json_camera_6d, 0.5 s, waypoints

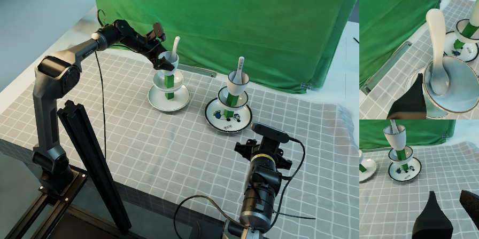R 232 75 782, 27 -24 93, 93 32 -18, 43. L -42 -219 1033, 71 30 64, 23 76 -61, 73. Camera 875, 0 -62 -78
{"right": {"position": [0.232, 0.075, 0.782], "rotation": [0.259, -0.915, -0.310, 0.927, 0.325, -0.185], "gripper": 0.043}, "left": {"position": [-0.042, -0.219, 1.033], "rotation": [0.668, -0.578, -0.469, 0.232, 0.761, -0.606], "gripper": 0.073}}

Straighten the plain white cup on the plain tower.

{"right": {"position": [0.232, 0.075, 0.782], "rotation": [0.259, -0.915, -0.310, 0.927, 0.325, -0.185], "gripper": 0.044}, "left": {"position": [-0.042, -0.216, 1.038], "rotation": [0.656, -0.589, -0.471, 0.232, 0.752, -0.617], "gripper": 0.032}}
